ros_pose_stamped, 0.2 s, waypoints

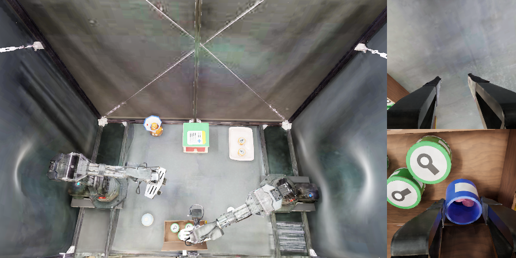R -221 -11 47, -1 4 -100, 4 -100 -4, 35. L -1 165 110, -6 -16 -99, 93 -37 1, 29. Camera -212 17 1258, 43 -1 -90, 1 -100 1
right_pose: {position: {x: -0.2213, y: -0.0106, z: 0.0471}, orientation: {x: -1.000, y: -0.020, z: 0.007, w: 0.019}}
right_gripper: {position: 0.0352}
left_pose: {position: {x: -0.0014, y: 0.1650, z: 0.1097}, orientation: {x: 0.824, y: 0.560, z: -0.070, w: 0.050}}
left_gripper: {position: 0.0286}

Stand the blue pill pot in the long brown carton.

right_pose: {position: {x: -0.2185, y: -0.0181, z: 0.0329}, orientation: {x: -1.000, y: -0.021, z: 0.002, w: 0.003}}
right_gripper: {position: 0.0244}
left_pose: {position: {x: -0.0015, y: 0.1650, z: 0.1098}, orientation: {x: 0.824, y: 0.560, z: -0.070, w: 0.051}}
left_gripper: {position: 0.0301}
